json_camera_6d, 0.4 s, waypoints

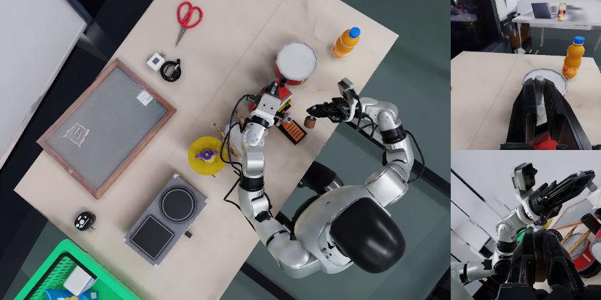R 233 -104 982, -97 7 -25, -24 -59 77, 8. L 136 -176 993, 39 -88 26, 92 40 -2, 9. Camera 1194, 0 -10 -100
{"right": {"position": [0.233, -0.104, 0.982], "rotation": [0.090, -0.802, -0.590, -0.242, -0.592, 0.769], "gripper": 0.008}, "left": {"position": [0.136, -0.176, 0.993], "rotation": [0.081, -0.246, -0.966, 0.917, 0.399, -0.024], "gripper": 0.009}}

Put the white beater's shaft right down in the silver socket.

{"right": {"position": [0.166, -0.148, 0.973], "rotation": [0.068, -0.375, -0.924, -0.042, -0.927, 0.373], "gripper": 0.000}, "left": {"position": [0.129, -0.170, 0.978], "rotation": [0.064, -0.247, -0.967, 0.918, 0.395, -0.040], "gripper": 0.000}}
